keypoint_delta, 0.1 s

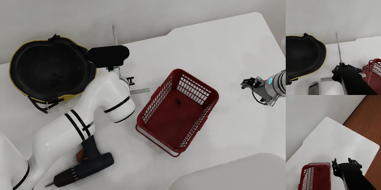R 330 649 270, 7 95 29, 80 12 -59, 61. L -74 693 330, -7 85 52, 99 0 13, 9. Camera 821, 0 93 37, 100 0 0

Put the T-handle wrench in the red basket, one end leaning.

R500500500496500503504501497 L500479500490500500508500502
